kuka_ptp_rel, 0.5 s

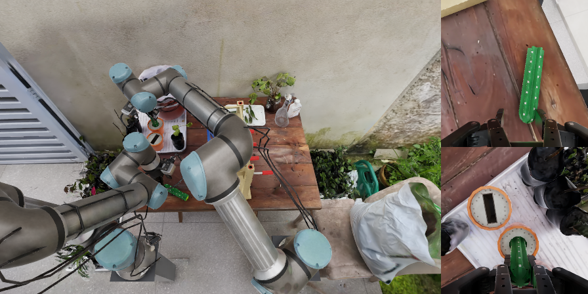R joints 130 -38 45 -99 -101 72, 588 293 128, 16 -12 -98, 53 85 -2, 27. L joints 56 -100 149 -141 -99 -104, 298 215 35, -5 -16 -99, -94 34 -1, 48. Camera -134 -17 1036, 52 0 -85, 0 -100 0

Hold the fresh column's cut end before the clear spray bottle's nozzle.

R: PTP_REL {A1 0.05, A2 -0.21, A3 0.31, A4 -0.28, A5 0.00, A6 0.06}
R: GRIP(45.6)
L: PTP_REL {A1 -13.74, A2 -5.70, A3 1.42, A4 2.97, A5 -0.04, A6 -7.34}
L: GRIP(48.0)
